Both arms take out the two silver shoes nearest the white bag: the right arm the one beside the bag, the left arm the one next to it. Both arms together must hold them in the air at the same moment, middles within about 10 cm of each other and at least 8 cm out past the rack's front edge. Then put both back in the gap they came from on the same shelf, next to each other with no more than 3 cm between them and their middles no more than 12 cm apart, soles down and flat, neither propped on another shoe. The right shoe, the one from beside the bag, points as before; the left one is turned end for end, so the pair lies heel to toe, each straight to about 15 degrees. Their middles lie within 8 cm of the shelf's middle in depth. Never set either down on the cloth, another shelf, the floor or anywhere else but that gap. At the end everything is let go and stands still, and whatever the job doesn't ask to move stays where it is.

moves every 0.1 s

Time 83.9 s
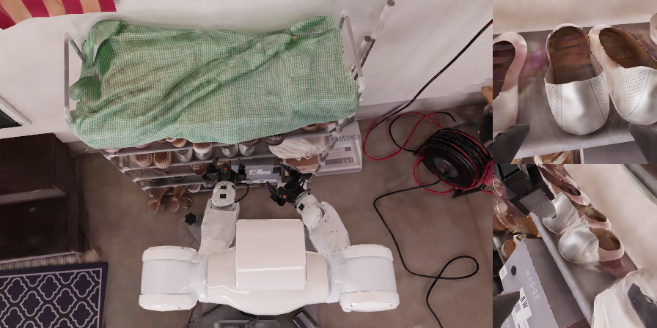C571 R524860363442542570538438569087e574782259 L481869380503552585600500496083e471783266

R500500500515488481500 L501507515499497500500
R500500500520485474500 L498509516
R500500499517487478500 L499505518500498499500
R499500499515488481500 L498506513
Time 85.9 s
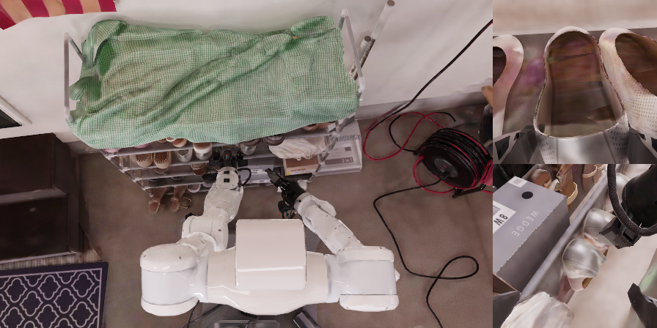C571 R523860363442542570446416506087e584779266 L480873393499553585600500501061e471776291

hold
hold
L499500495500501500490
L498500492500502500490
L498499491
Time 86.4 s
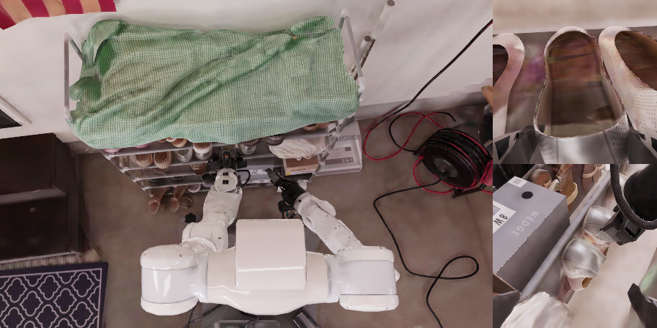C571 R523860363442542570446416506087e584779266 L480873391500553585600500500061e471778286

L499500492500503500490
L500499493500503500490
L499499493500503501490
L500499493
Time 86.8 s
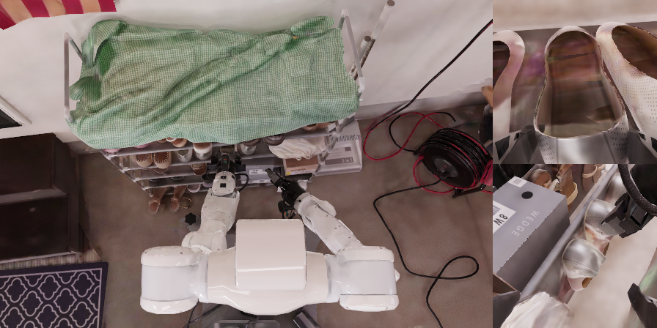C571 R523860363442542570446416506087e584779266 L479873388502554584600500497061e470780280

L500499497
hold
L501499501
L501499501
L501499501
L501499501
L501499501
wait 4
